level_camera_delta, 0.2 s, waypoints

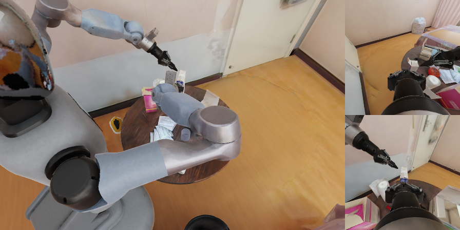R 25 768 774, 21 59 78, 97 0 -25, 0. L 15 750 871, 71 68 -19, -25 -1 -97, 0. Camera 870, -1 80 60, 100 1 0

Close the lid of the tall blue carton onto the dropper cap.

R505496507501501499500 L522500499500500499500
